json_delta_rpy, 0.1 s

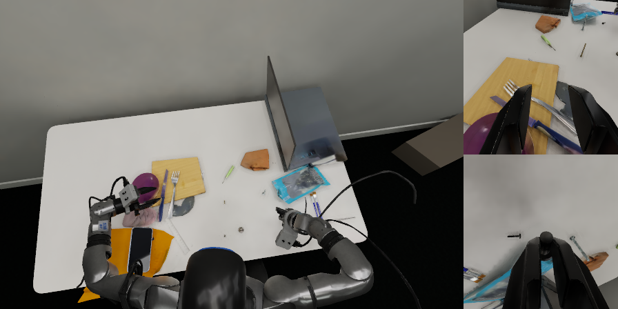R 236 -196 73, 25 18 -95, 28 93 25, 9. L 286 235 134, 44 -82 -38, -88 -47 0, 34. Camera 77 -13 1020, 38 0 -93, 3 -100 1

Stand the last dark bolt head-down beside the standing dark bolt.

{"right": {"position": {"x": 1.4, "y": 11.3, "z": 2.5}, "rotation": {"roll": 4.3, "pitch": 4.4, "yaw": -4.4}, "grip": 0.03}}
